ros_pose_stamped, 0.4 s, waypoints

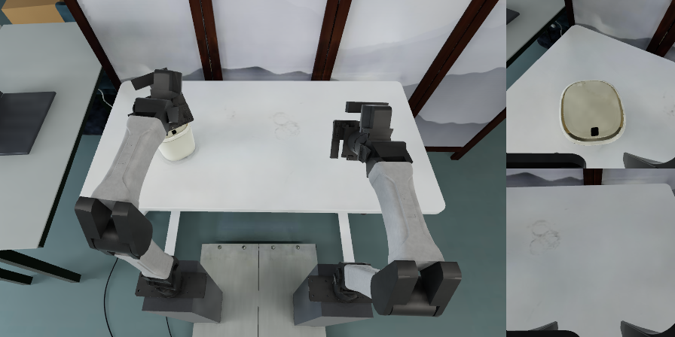R 336 -252 205, 72 -2 -69, -2 -100 0, 74. L 406 264 230, 65 39 -66, 51 -86 0, 74. Camera -126 -6 869, 52 3 -86, 3 -100 -2
right_pose: {position: {x: 0.3361, y: -0.2522, z: 0.2048}, orientation: {x: 0.919, y: -0.011, z: 0.394, w: 0.005}}
right_gripper: {position: 0.0738}
left_pose: {position: {x: 0.4056, y: 0.2644, z: 0.2303}, orientation: {x: -0.878, y: -0.242, z: -0.398, w: 0.111}}
left_gripper: {position: 0.0740}

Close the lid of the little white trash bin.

right_pose: {position: {x: 0.3360, y: -0.2522, z: 0.2046}, orientation: {x: 0.919, y: -0.011, z: 0.394, w: 0.005}}
left_pose: {position: {x: 0.3982, y: 0.2642, z: 0.2214}, orientation: {x: -0.877, y: -0.244, z: -0.397, w: 0.117}}
